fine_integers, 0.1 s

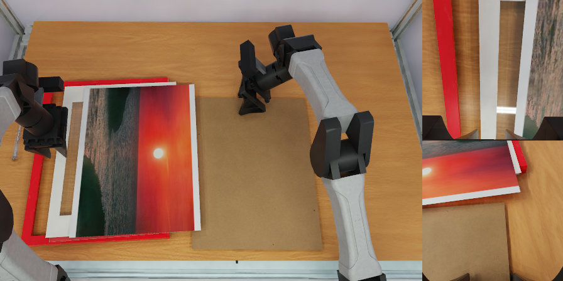R 491 -95 17, -8 75 -65, 99 -1 -14, 60. L 320 364 64, 9 0 -100, 6 -100 1, 36. Camera 18 5 843, 40 -1 -92, 0 -100 2
49106,-9519,1694,-17378,-16169,-6503,5980,32035,36398,6410,31313,991,1393,3625

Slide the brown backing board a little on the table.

49294,-9215,903,-17291,-16296,-6578,5700,32035,36380,6422,31303,988,1396,3616
